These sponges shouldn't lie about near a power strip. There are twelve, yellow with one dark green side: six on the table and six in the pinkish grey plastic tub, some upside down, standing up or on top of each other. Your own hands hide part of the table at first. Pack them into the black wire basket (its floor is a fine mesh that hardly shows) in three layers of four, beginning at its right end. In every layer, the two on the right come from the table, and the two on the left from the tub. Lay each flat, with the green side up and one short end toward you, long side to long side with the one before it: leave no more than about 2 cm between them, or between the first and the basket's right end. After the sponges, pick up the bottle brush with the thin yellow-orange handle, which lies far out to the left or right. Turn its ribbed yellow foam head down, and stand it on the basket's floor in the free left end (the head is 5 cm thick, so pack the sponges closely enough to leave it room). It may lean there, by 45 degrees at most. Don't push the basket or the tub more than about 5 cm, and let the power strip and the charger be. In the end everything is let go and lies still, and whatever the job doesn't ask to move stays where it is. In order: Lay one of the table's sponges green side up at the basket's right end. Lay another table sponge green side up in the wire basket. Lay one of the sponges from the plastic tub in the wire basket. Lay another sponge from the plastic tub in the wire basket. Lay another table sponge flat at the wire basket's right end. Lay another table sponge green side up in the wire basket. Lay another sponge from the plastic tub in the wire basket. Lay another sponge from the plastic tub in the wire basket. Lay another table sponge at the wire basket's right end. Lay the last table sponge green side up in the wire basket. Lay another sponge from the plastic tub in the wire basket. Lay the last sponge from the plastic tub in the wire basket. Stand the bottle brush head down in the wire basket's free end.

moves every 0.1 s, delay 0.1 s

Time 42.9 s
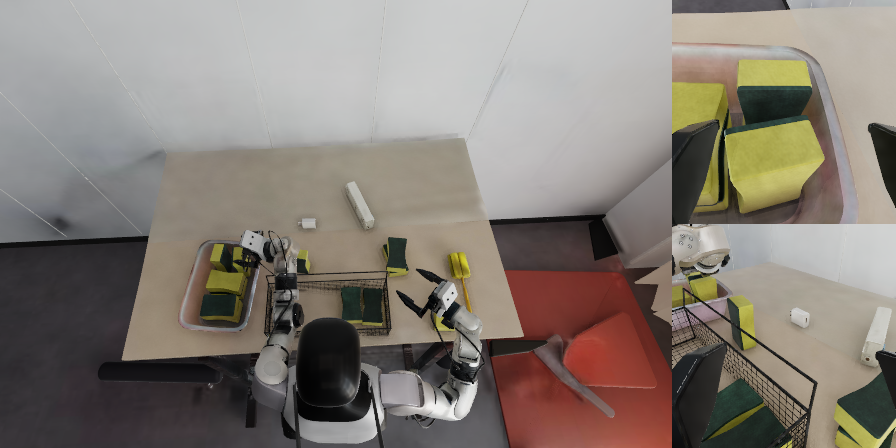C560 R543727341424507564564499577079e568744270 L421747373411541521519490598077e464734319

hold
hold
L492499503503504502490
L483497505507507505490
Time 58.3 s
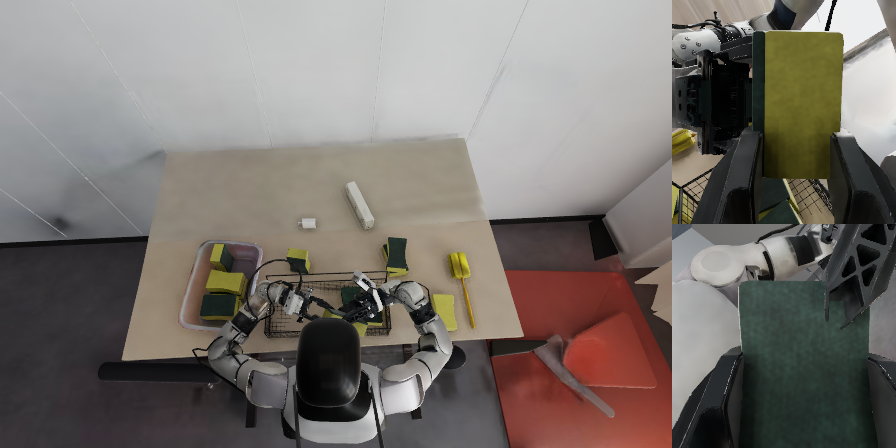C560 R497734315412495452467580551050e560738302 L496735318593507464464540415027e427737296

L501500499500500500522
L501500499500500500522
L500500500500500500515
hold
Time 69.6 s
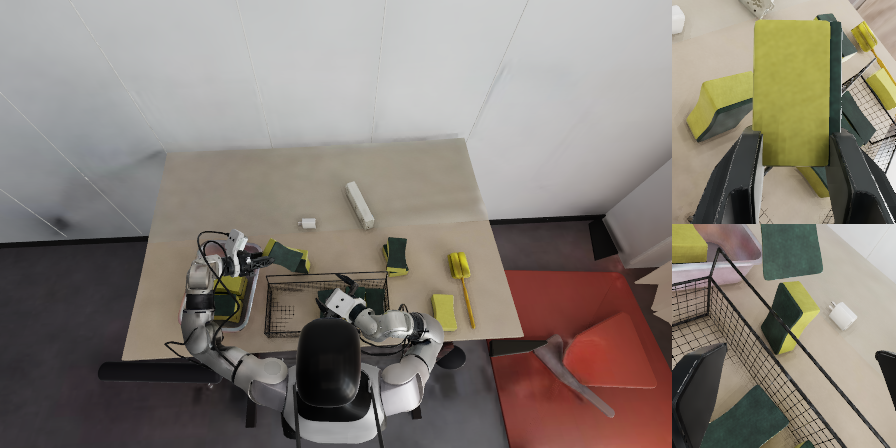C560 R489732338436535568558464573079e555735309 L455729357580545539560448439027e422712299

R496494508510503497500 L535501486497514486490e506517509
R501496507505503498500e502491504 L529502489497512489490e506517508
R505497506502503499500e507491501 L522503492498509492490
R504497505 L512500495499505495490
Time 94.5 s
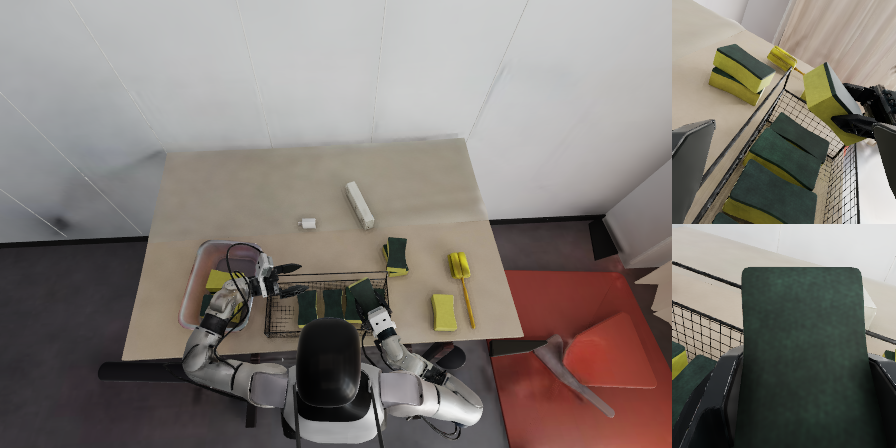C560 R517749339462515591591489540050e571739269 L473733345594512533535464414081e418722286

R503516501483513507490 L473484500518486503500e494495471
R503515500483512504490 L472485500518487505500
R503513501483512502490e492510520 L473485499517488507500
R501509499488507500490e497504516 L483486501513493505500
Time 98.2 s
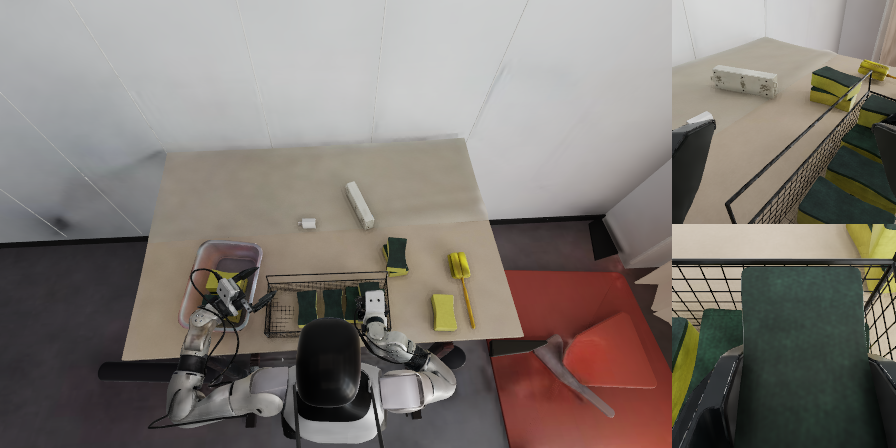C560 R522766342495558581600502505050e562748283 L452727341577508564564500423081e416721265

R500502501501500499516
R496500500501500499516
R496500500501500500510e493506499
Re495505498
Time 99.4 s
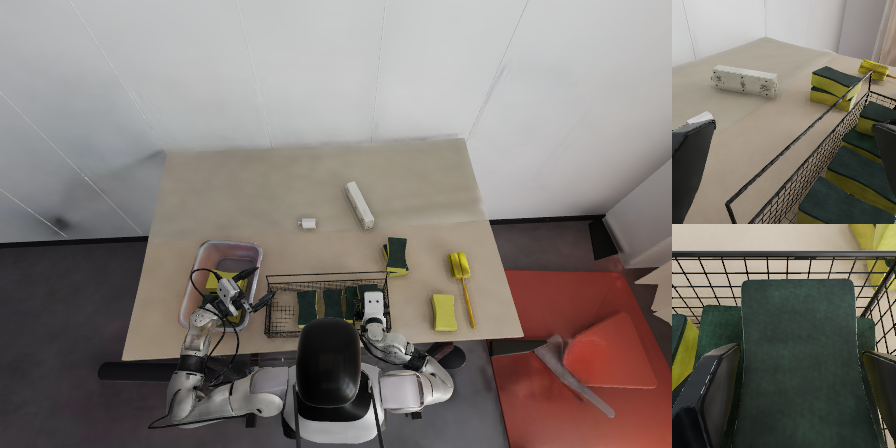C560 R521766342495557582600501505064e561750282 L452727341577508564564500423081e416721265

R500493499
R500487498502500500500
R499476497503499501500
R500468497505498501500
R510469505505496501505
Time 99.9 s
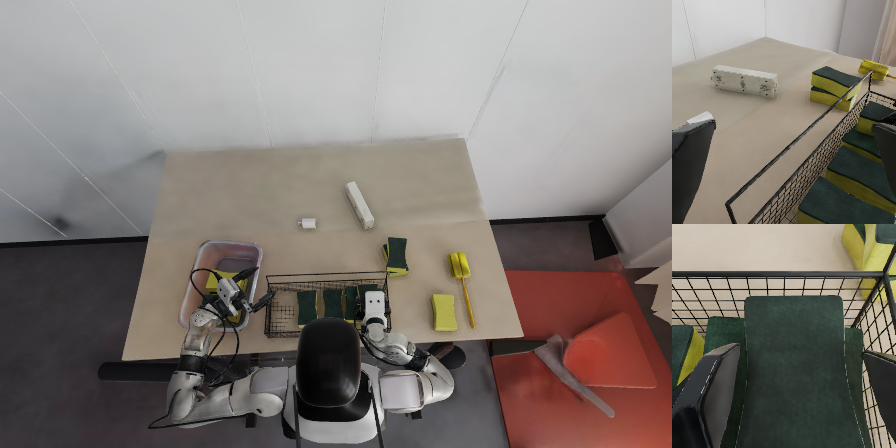C560 R521759341495554584600501505064e563747283 L452727341577508564564500423081e416721265

R520476513503496501505
R520483515502497502500
R525492513499499502512
R533500512496500501511
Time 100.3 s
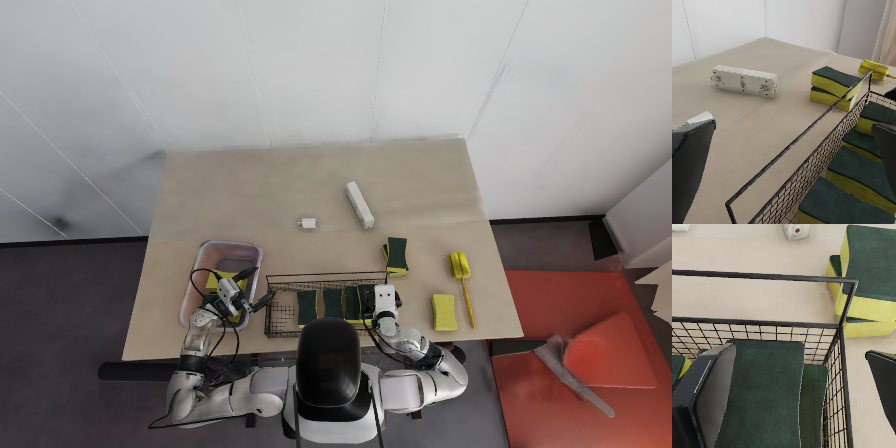C560 R528752345491552585599500511074e569740283 L452727341577508564564500423081e416721265

R537501512496501499506
R537501510495501500500
R539503508494502500500
R540504507494503499500e508485488
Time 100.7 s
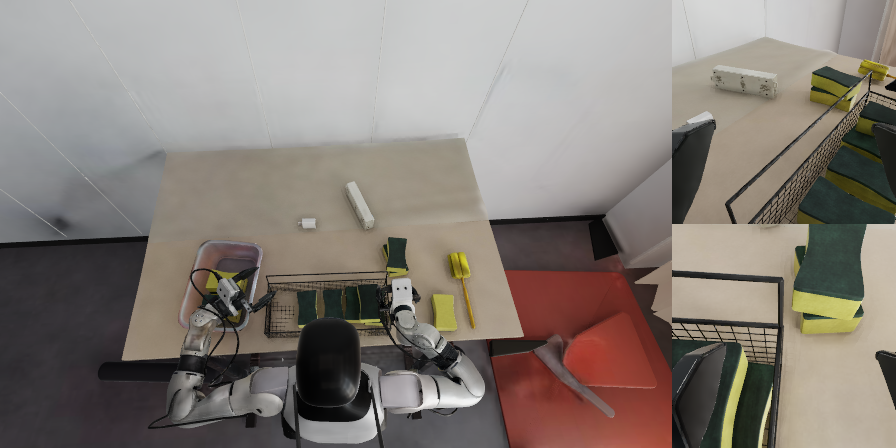C560 R540754347492557582599499511079e574733278 L452727341577508564564500423081e416721265

R540506505493503499500
R542509503491504499500
R542509501491504499500
R542509498490505499500
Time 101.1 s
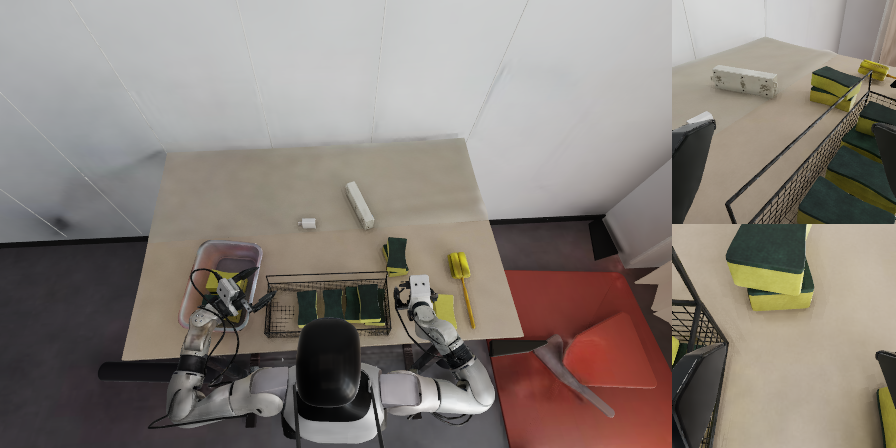C560 R553759347494566575600499509080e577727274 L452727341577508564564500423081e416721265

R542509494489505499500
R537507493490505499500
R536505490489505500500
R533503488488505500500
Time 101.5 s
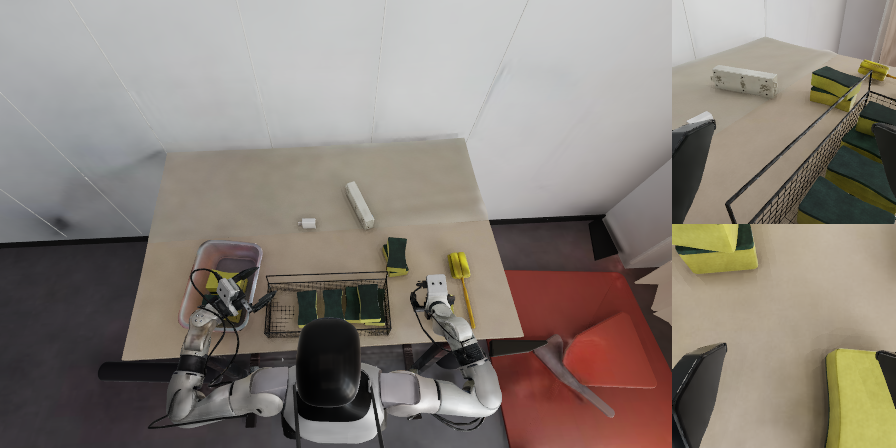C560 R566764343498578563600498506080e578722273 L452727341577508564564500423081e416721265

R529501489490505500500
R522499488491504502500
R518497488491504502500
R516495490492504501500e500496503
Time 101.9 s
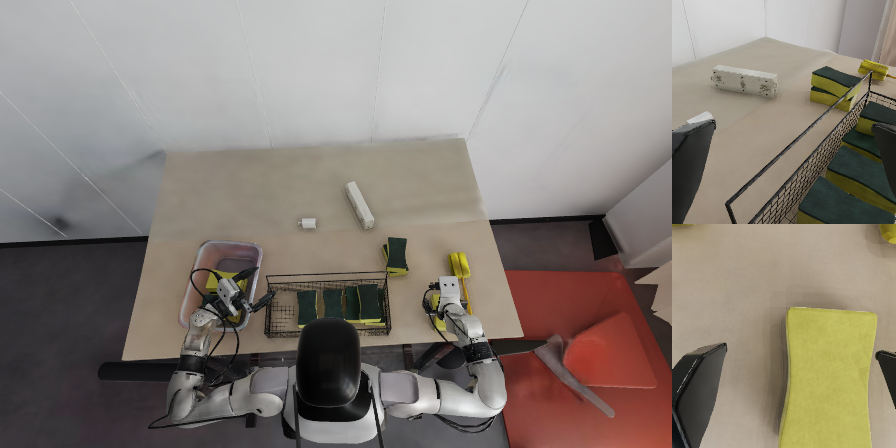C560 R574765338500586551600498503080e579718273 L452727341577508564564500423081e416721265

R512495493494504501500e500500503
R508496497497503501500
R508495496497503500500
R506493497497503501500
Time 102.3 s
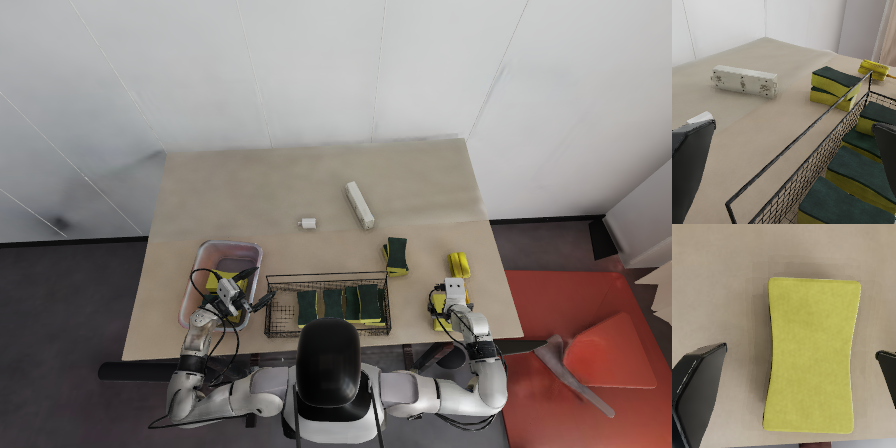C560 R576766335500590544600499501080e579716273 L452727341577508564564500423081e416721265

R505492496497503501500
R504494495496502502500
R504493495496502502500
R504494497497502501500e500499502
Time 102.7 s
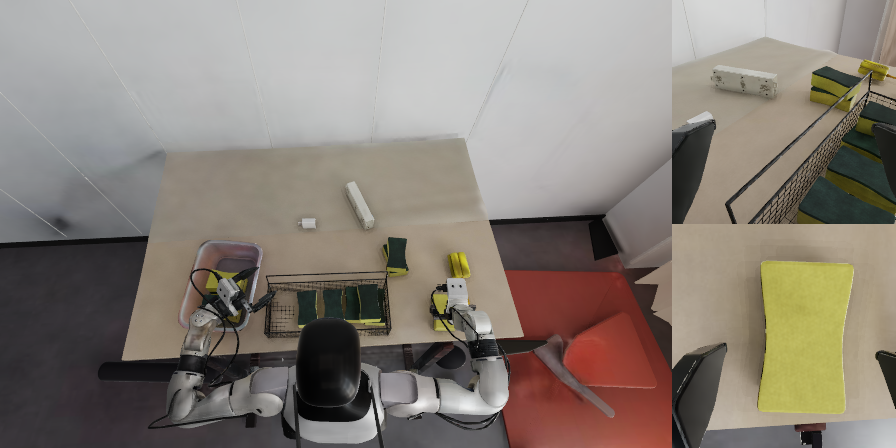C560 R577765333500592539600500500080e579715274 L452727341577508564564500423081e416721265

R502495500e500502501
R502496502
R504496502
R503495503502502501500
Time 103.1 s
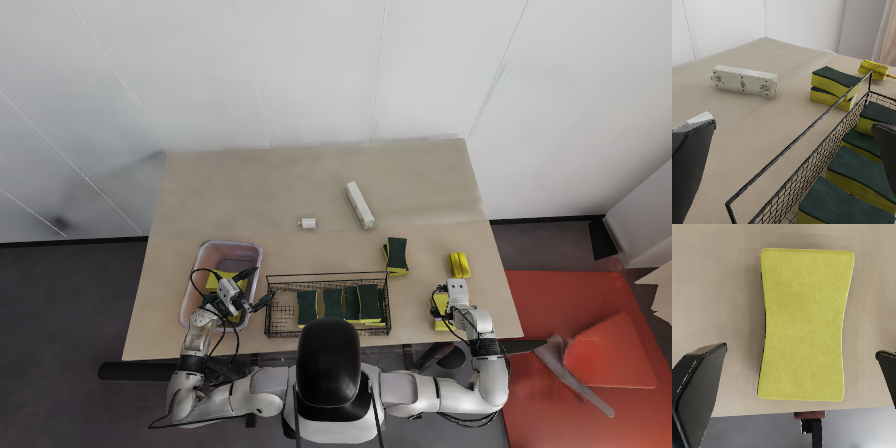C560 R577764331500593536600500500080e579715274 L452727341577508564564500423081e416721265

R503496503502502501500
R502497502
hold
hold
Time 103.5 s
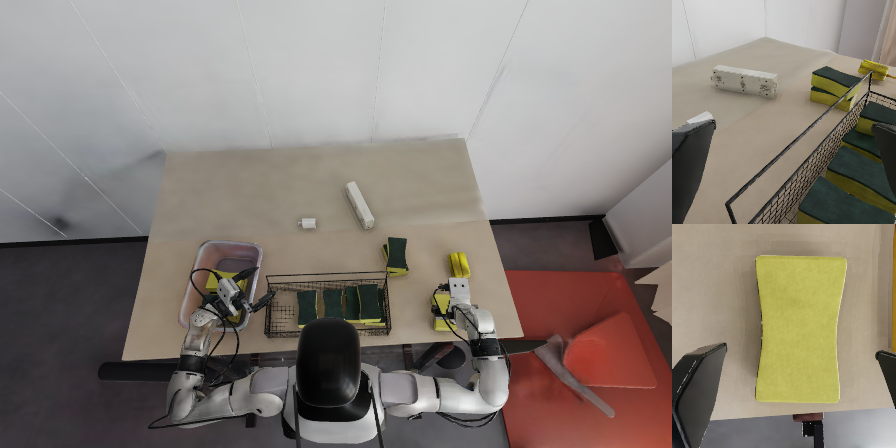C560 R578763332500593538600500499080e579715274 L452727341577508564564500423081e416721265

hold
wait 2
R500510502
R500519504500501501500
R501518504
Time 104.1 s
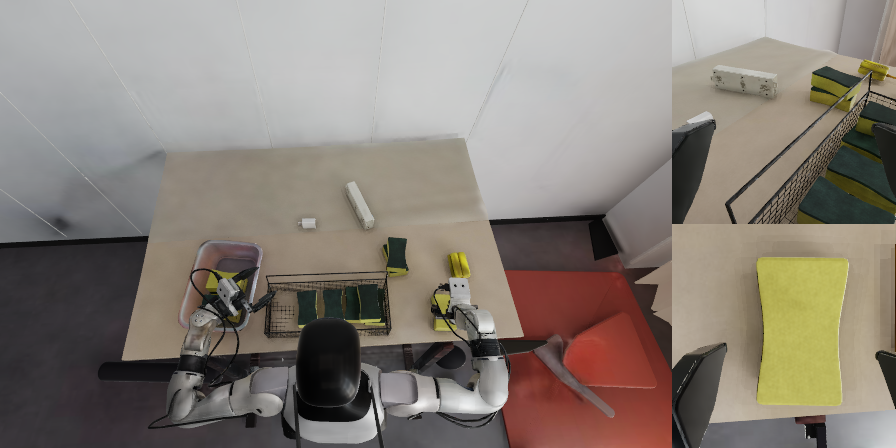C560 R577766333499592538600502498080e579716274 L452727341577508564564500423081e416721265

R502517502
R501516502
R501515502499500498500
R501509502
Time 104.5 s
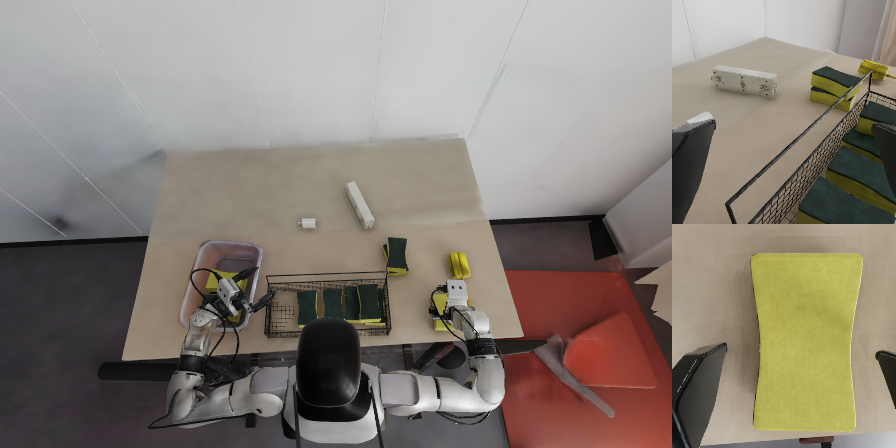C560 R577771334499593538600503497080e579719275 L452727341577508564564500423081e416721265

R502508501
R502508502
R501508502
R500506502499499499500
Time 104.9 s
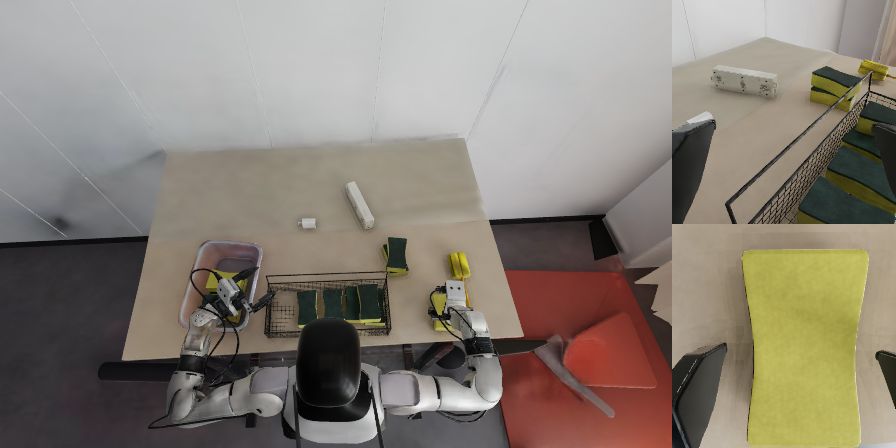C560 R578774334500593537600502497080e578721276 L452727341577508564564500423081e416721265

R500507502
R501508502498500500500
R501506500498500500460
R501502500498499499460
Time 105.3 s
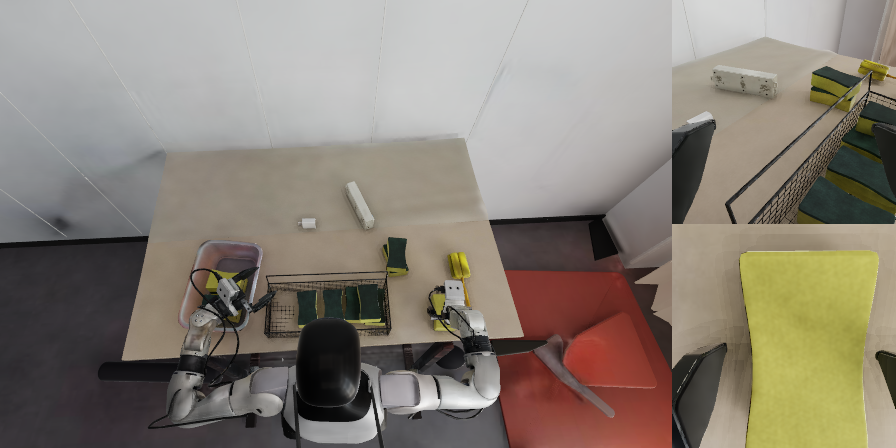C560 R578776335499593536600502496065e578722277 L452727341577508564564500423081e416721265

R500501499499499499470
R500501499499499499485
R501500500500499499485
R501500500500499499485
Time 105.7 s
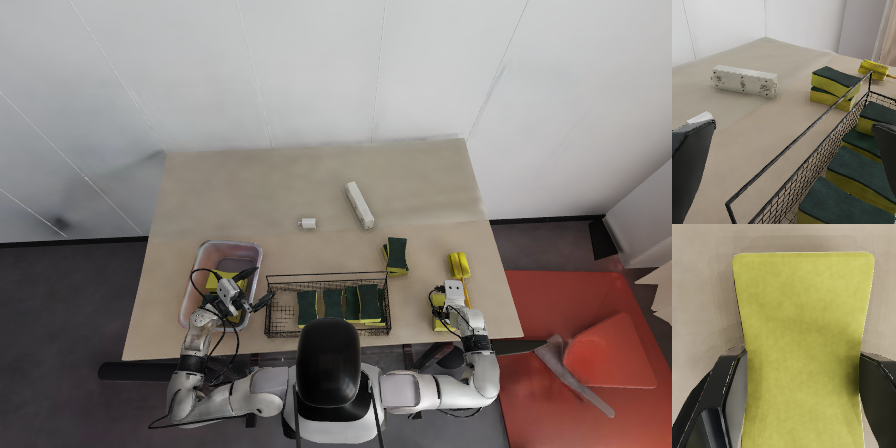C560 R578777335499594535600502497051e578722278 L452727341577508564564500423081e416721265

hold
R500493500 L512503499500499496491
R500486500502500499490 L525505498500499492491
R497477503505500501490 L537507497499499488492
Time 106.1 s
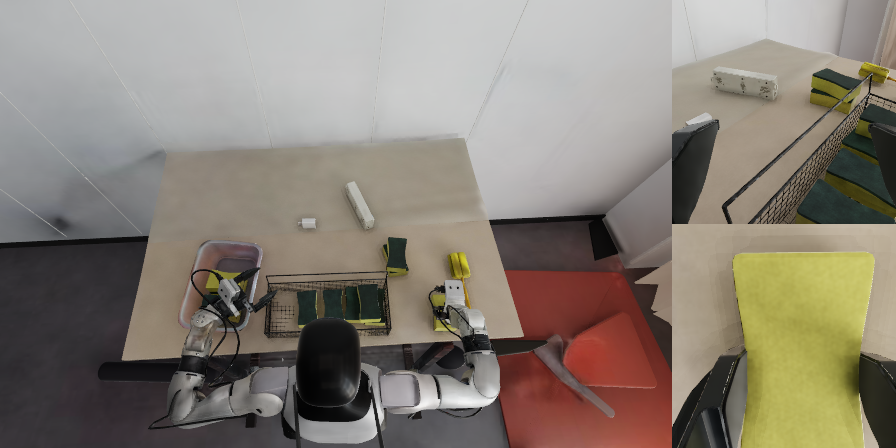C560 R578775334501594535600501497051e578721277 L455728341576505565565497424073e417723265

R494471507509500502490 L542507497499500488500
R494477508508499502490 L530507497499500492500
R489480512511499504490 L530507497498501493500
R486481515515499506490 L534506498498501492500
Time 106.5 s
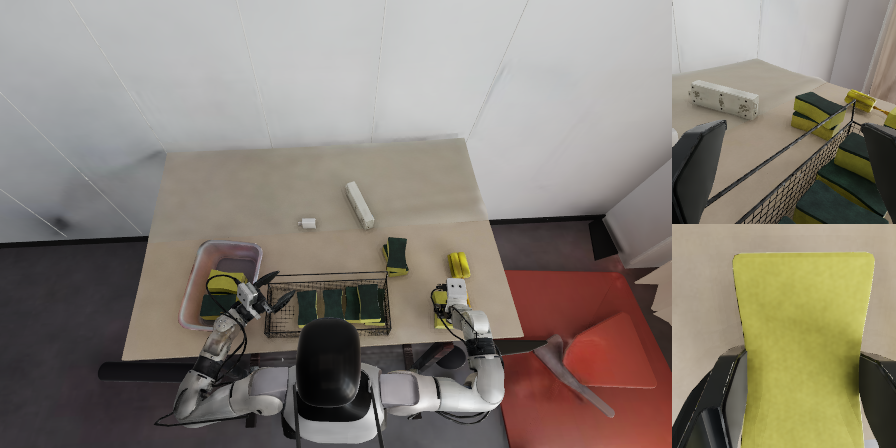C560 R577769335499591541600502497051e579719275 L465729341575496566565490425069e418727266

R487485513513500506490 L532504497498502492500
R485484514514500506490 L534506496497502493500
R481484515516500507490 L538506496497501493500
R484487512513500506490e496519494 L534506496497502494500
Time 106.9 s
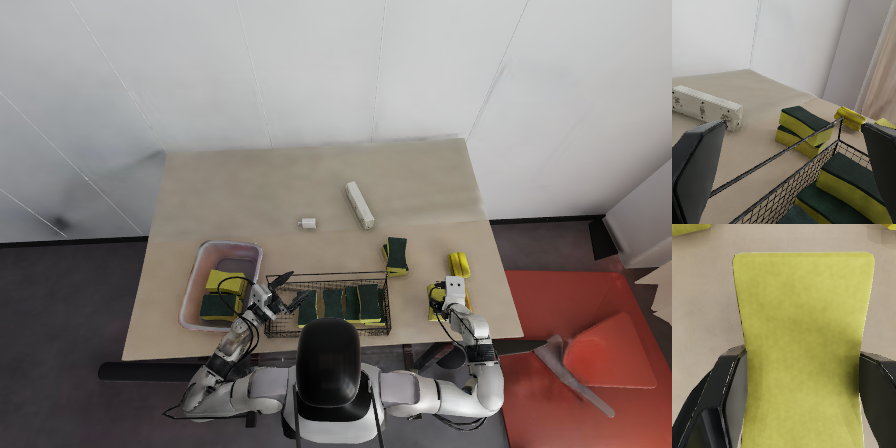C560 R571764340492582556599510499051e578723272 L478729341574488566564482425069e420735270

R482485512515500507490e495521494 L535507496496502494500
R479484512516500508490 L539506498496502494500
R484487509513500506490 L532504496497503496500
R481484509513501506490 L531506500496502497500
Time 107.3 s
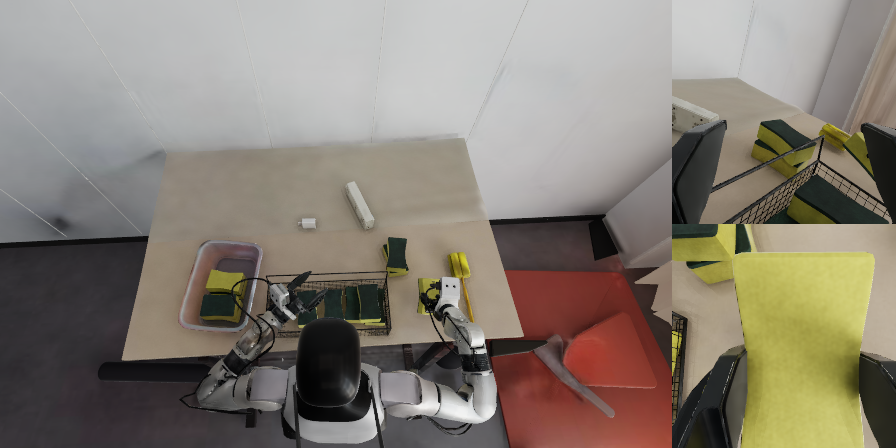C560 R565761343485572567598519501051e576729269 L487730342573484566562475426069e424742275

R476482508515501508490 L533506505496500497500
R468478508518501512490 L527503504498501498500
R466474507519501513490 L514507500
R465473505517501513490 L506505497
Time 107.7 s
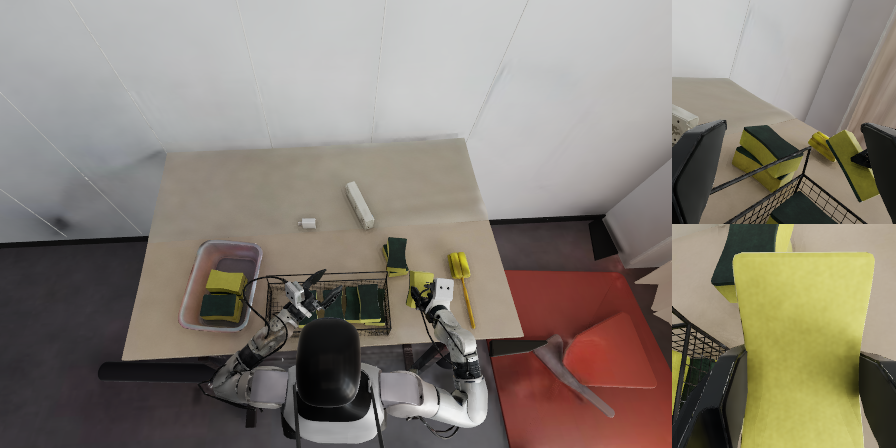C560 R556755346480557580596529503051e573736267 L496731344572483567561470427069e430748281

R464472504516501513490 L505501497
R473480502511500509490 L505501497
R471482500509499510490 L504500497
R468480500509499512490 L503500497
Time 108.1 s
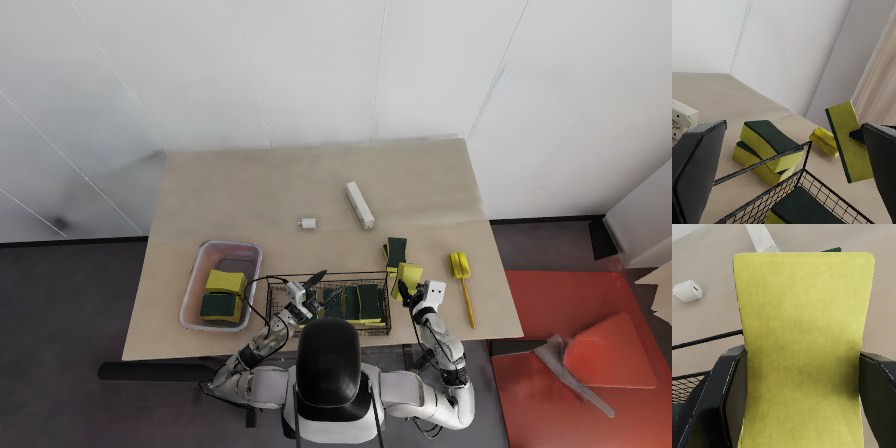C560 R547747348476540589591540507051e568743267 L496732344573484567561470427069e430748281

R470482500508498512490e484518506 L502499498
R469482500507498512490e484517509 L502499498
R466481501507498513490 L501499499
R468483500506497512490
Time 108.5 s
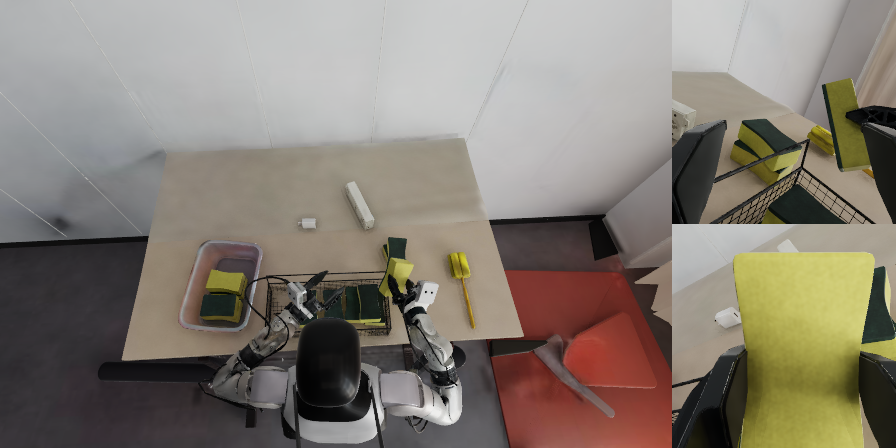C560 R538740349472526592585551511051e564749269 L497732343573485566561470426069e430748281

R468484503504497513490
R465484506503497514490
R470487505502497512490
R472491506501497511490
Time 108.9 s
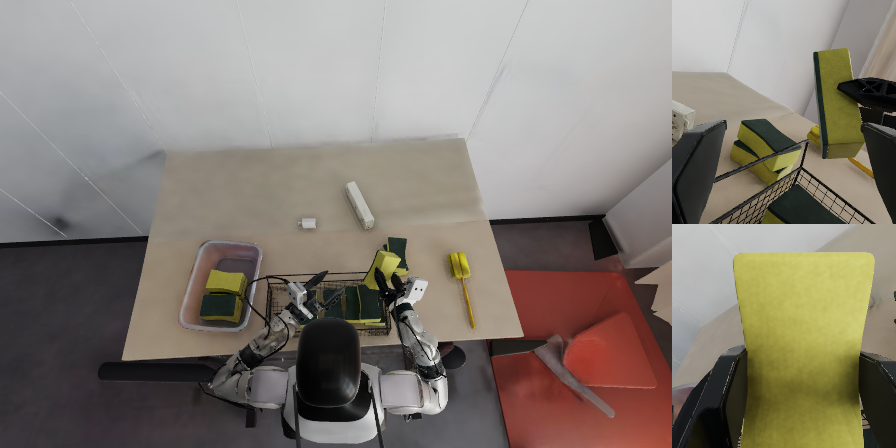C560 R528733351467516593576563516051e558753276 L497732343573484566560470426069e430748281

R475492508500497510490
R474492509500497510490
R481497505499497507490
R483498504499498506490
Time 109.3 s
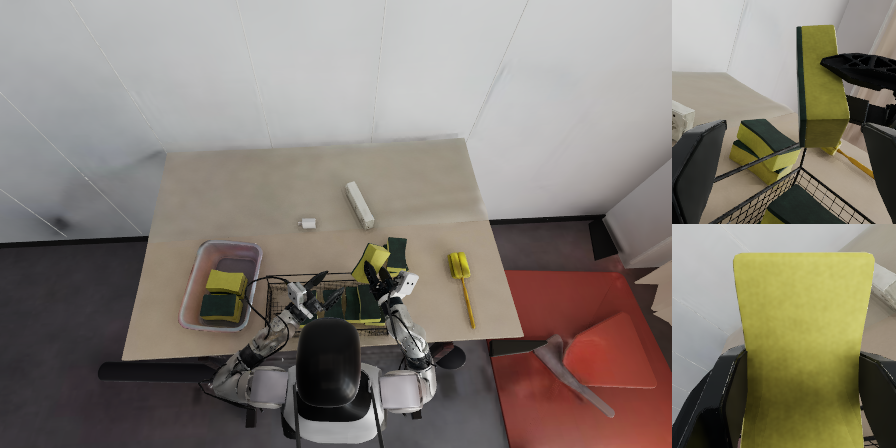C560 R520730355464511593567572518051e552755282 L497732343573484566560470426069e430748281

R484498505499498505490
R484497505500498505490
R485498504499497504490
R486497503500497504490
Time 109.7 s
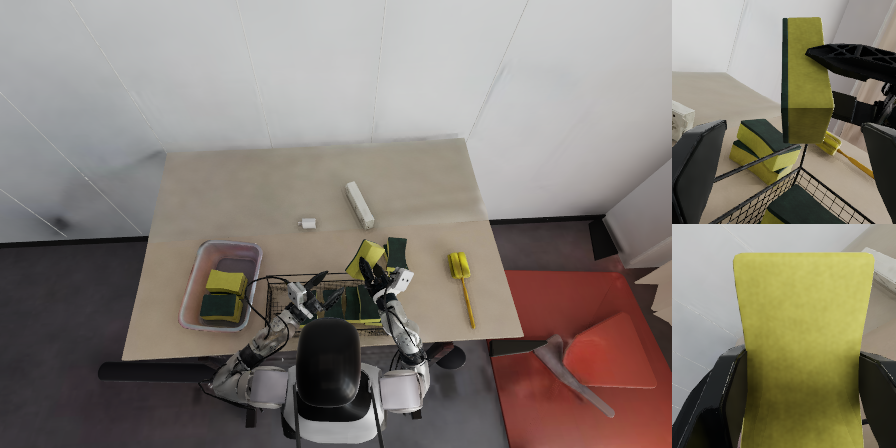C560 R517729357464510593564575517051e549756285 L497732343573484566560470426069e430748281

R486497502500497504490
R486497502500498504490
R487496502500498503490
R489497500500498502490
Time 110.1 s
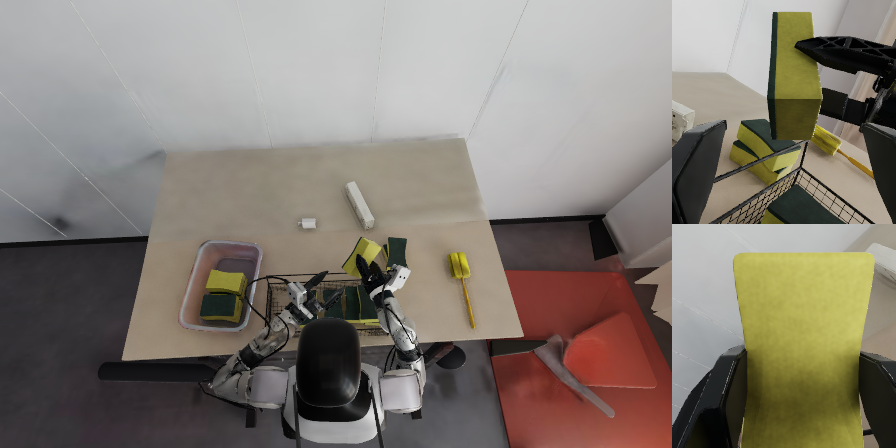C560 R515728358463509593561578516051e547756287 L497732343573484566560470426069e430748281

R491499498500497501490
R491499498501497501490
R492498498501497501490
R492498498
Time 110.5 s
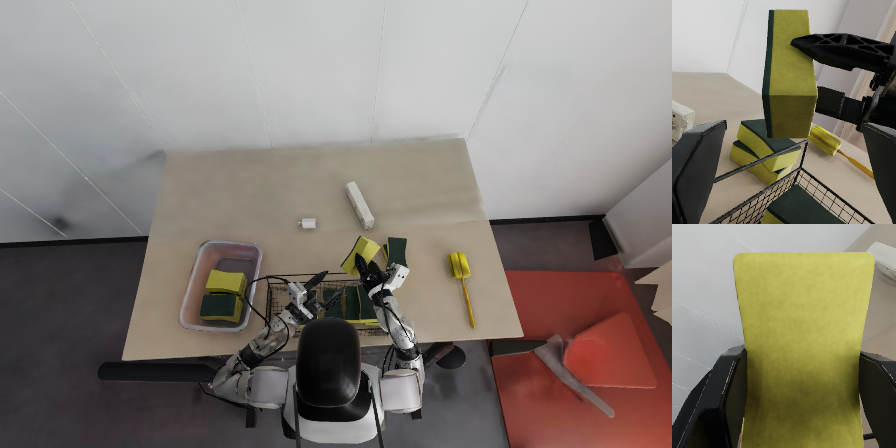C560 R514728359463509592560578516051e546756288 L497732343573484566560470426069e430748281

R494498498
R495498498
R497498498
R498498499
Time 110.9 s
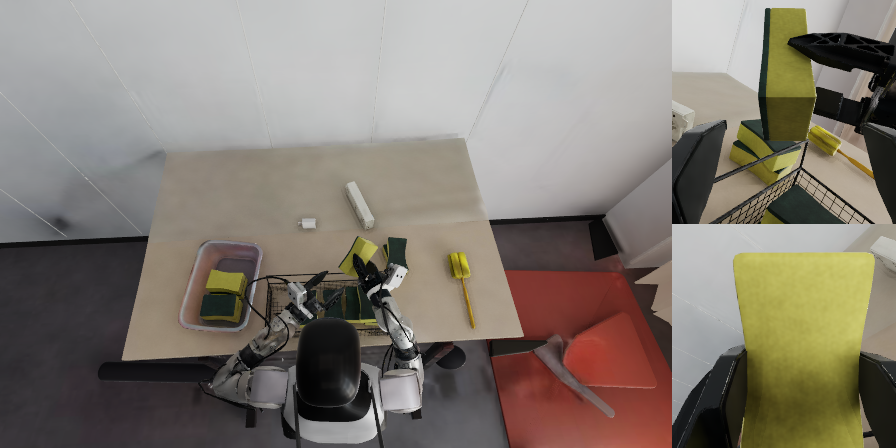C560 R513728358461509592560578518051e546756288 L497732343573484566560470426069e430748281

hold
hold
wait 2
L507499507500498499500
L513498514501496499500
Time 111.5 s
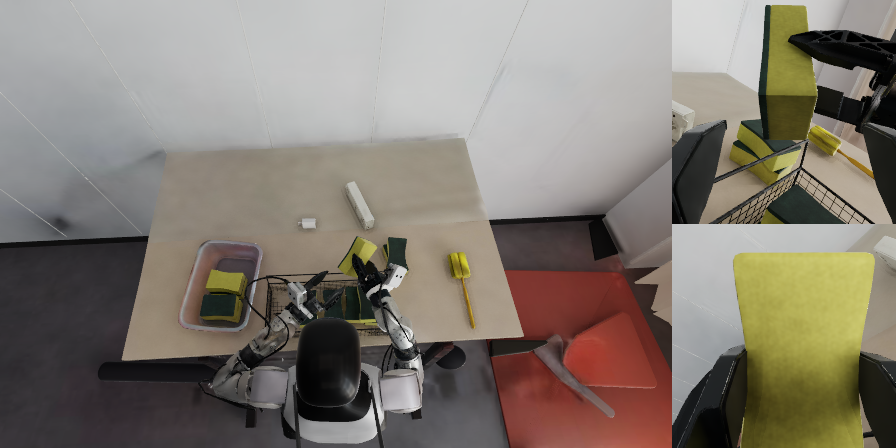C560 R512728358461508592560578518051e546756288 L497731344573483567561470426069e431748282

L512502511500496500500
L511505509
L511502509
L513500510
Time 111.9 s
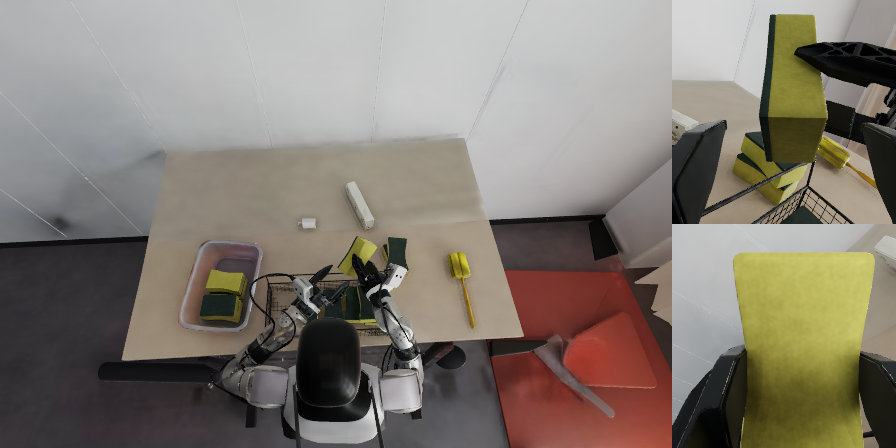C560 R512728358461508592560578518051e546756288 L501730348570482569563471428069e434750286

L508502506
L507503505
L507501505
L508500505
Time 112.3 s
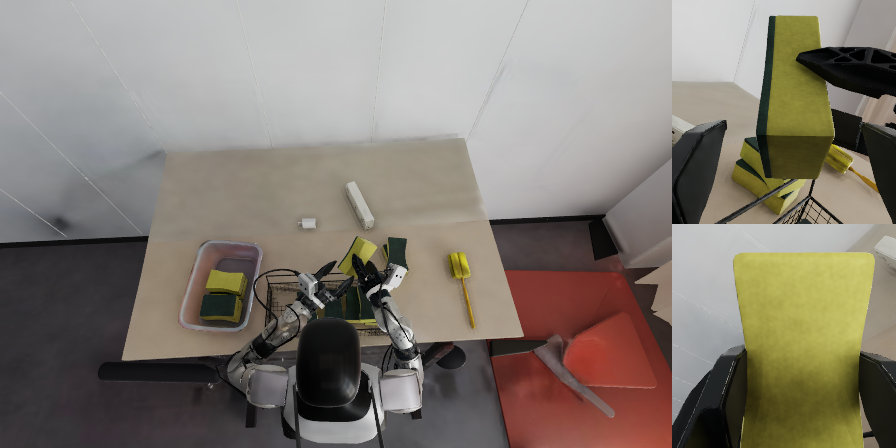C560 R512728358461508592560578518051e546756288 L503730350570483569563471428069e437751290

L507501504
L507501504
L508501505
L507501504
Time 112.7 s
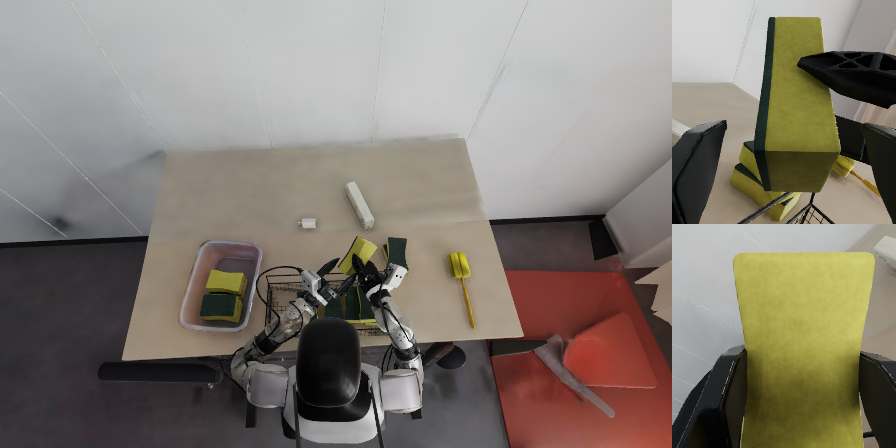C560 R512728358461508592560578518051e546756288 L506729353570483569563471428069e439751292

L505501502500501500460
L503501500500501500460
L503500499500501500460
L502499499500500500475
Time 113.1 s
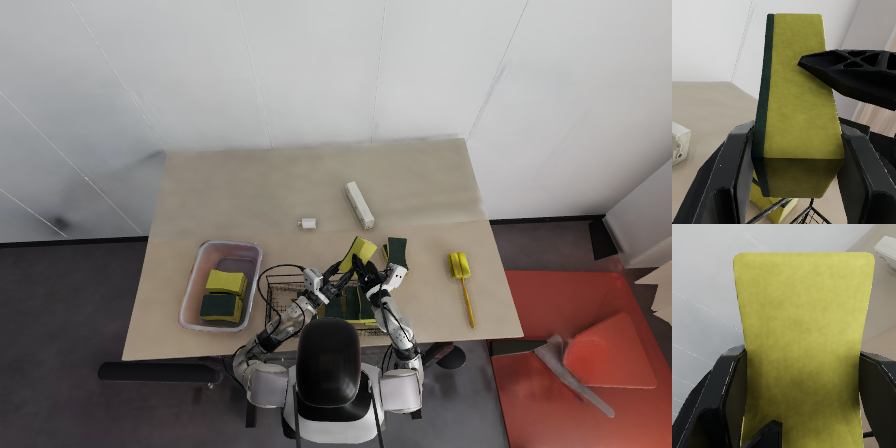C560 R512728358461508592560578518051e546756288 L507730353571483568563471428028e440751293

L502499499500500500484
L501500499500500500484
R500500500500500500522 L501500500500500500484
R500500500500500500522
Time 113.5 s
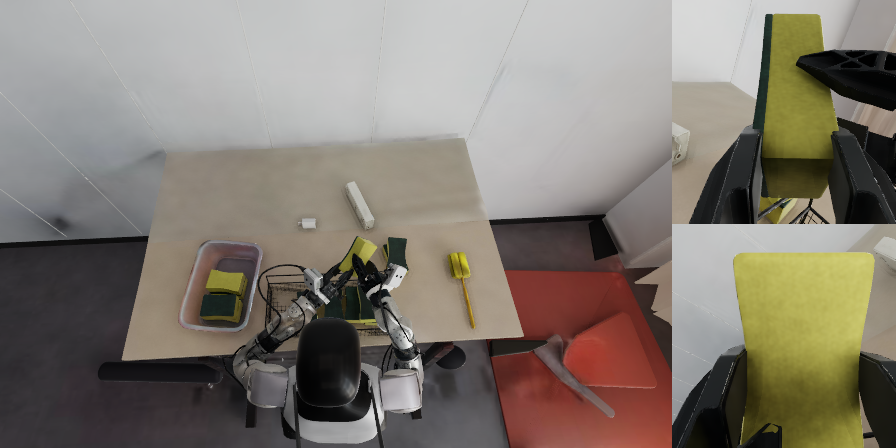C560 R512728358461508592559578518058e546756288 L507730353570483569563470428028e440751293

R500500500500500500515
hold
hold
hold
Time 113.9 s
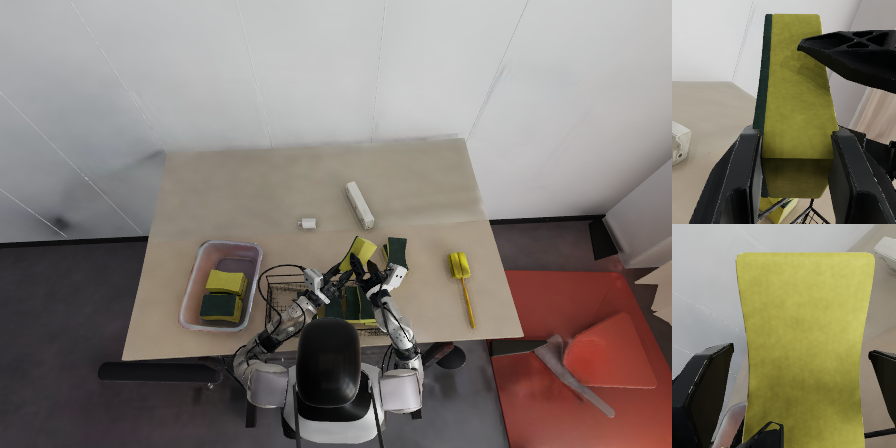C560 R512728358461508592559578518072e546756288 L507730353571483569563471428028e440751293

hold
R503500493 L495501495501500499490
R506500487 L490502490
R510499476501499499500 L485502485506502502490
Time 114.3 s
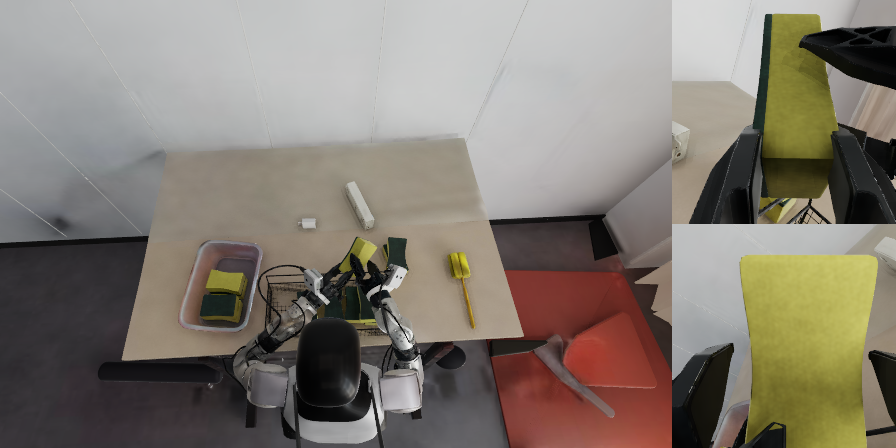C560 R513728356461508592559578518072e547756285 L506731352571484569563470428028e438751291

R513499470502498499500 L483500484511504505490
R510500472506493496500 L483500485515505507490
R506500479509488494500 L486499487516506509490
R502501486510485492500 L488500490516507510490
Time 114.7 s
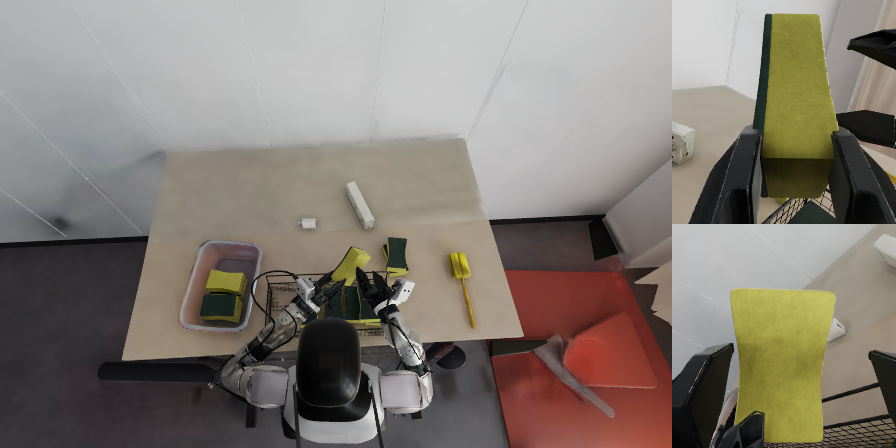C560 R516728348456505590561575525072e551756277 L501732347576480562560484422028e433749286

R501502490510484492500 L488503492516507512490
R501504492508483492500 L488504492516507512490
R502504492507483491500 L489505492516506512490
R502503491506483491500 L490505493516506513490
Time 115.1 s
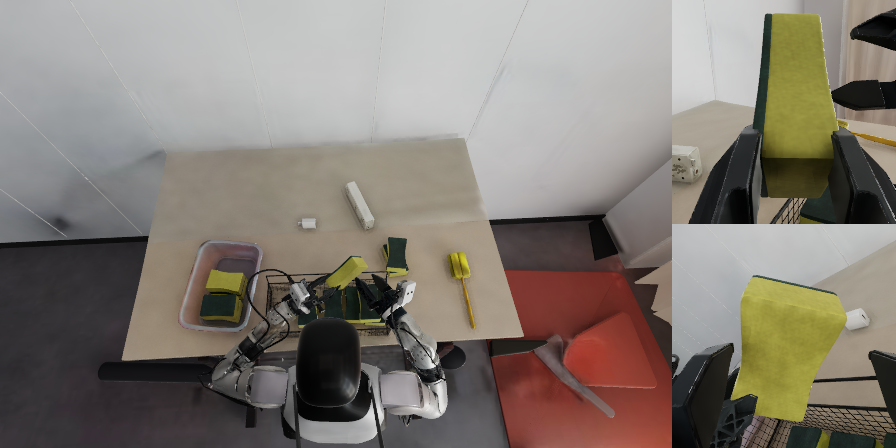C560 R515728343438499578559565548072e559753273 L498732343584480550552508415028e429746284

R502502491506483491500 L490505493516506513490
R501500490505483491507 L490506493516507514490
R500499489504483491507 L491505493516507513490
R500497488503482491505 L493505493516507514490
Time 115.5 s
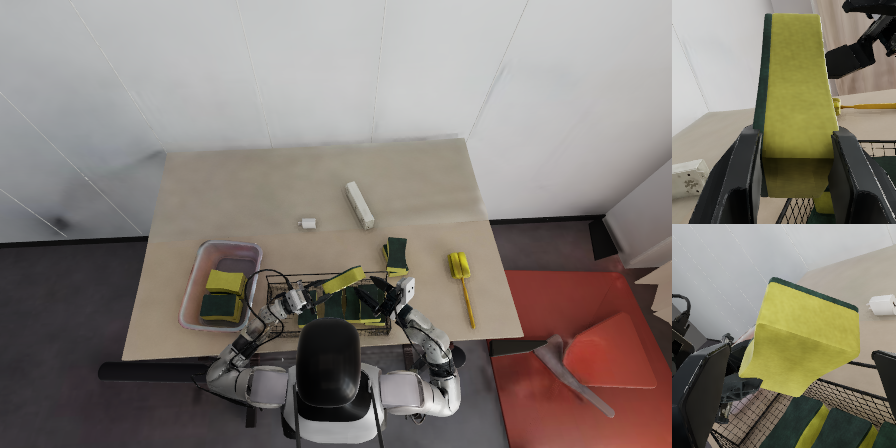C560 R513728338419502559551552568078e566747274 L495735339592487536538535414028e426743284

R500497487503482491500 L494503493516507514490
R501497488502483490500 L495503493516507514490
R502498488501484490500 L496504494516507513490
R504499491499485489500 L498503494516507513490
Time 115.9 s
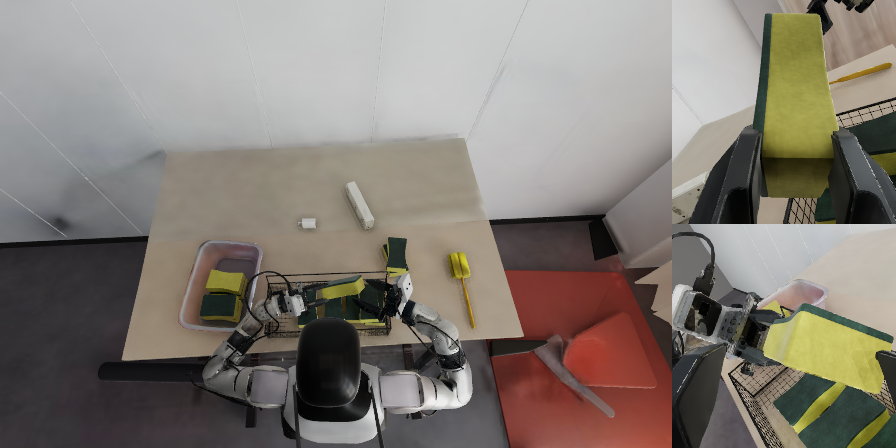C560 R512727333409510540540545580080e570741278 L495736336597496526524554419028e425741285

R505501493498486488500 L498503494516507513490
R507503496496488487500 L499502494516507513490
R509503498495491487500 L500501495516507512490
R512502500494493487500 L502499495516507511490
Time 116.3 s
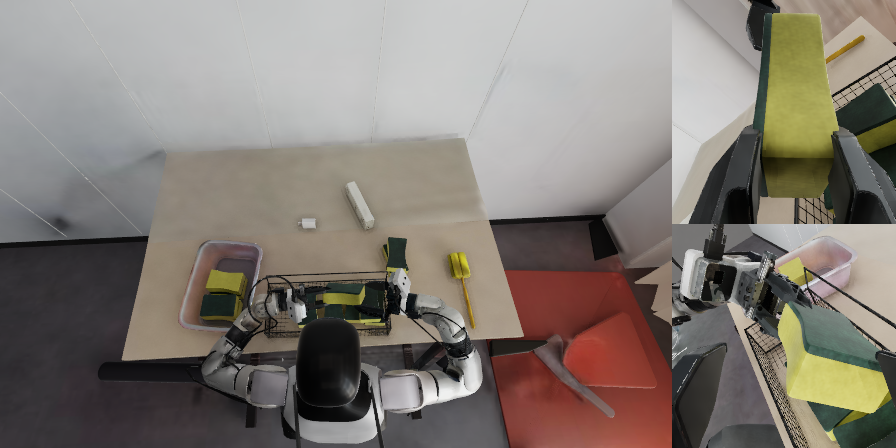C560 R513727329406527520530540587080e574731285 L496737333599509514503573432028e425738289

R513500501494495487500 L503498495516507511490
R510500503496498492500 L504496495515507510490
R507500503498501497500 L505495494514508509490
R505499503 L503497496509505506490
